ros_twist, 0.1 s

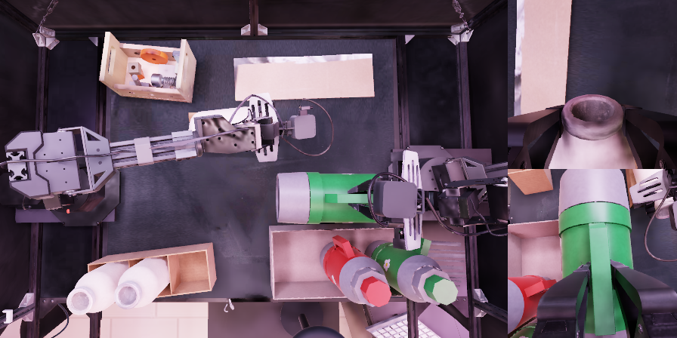R -31 -181 306, 0 64 -77, 100 -2 -1, 14. L 156 -38 103, 34 -25 -91, -94 -11 -32, 48. Camera -13 -3 857, 7 0 -100, -2 -100 0

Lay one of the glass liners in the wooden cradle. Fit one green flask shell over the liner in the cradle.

right_twist: {linear: {x: 0.000, y: 0.000, z: 0.000}, angular: {x: 0.00, y: 0.00, z: 0.00}}
right_gripper: {position: 0.000}
left_twist: {linear: {x: 0.000, y: -0.017, z: -0.060}, angular: {x: 0.30, y: 0.04, z: 0.00}}
left_gripper: {position: 0.003}
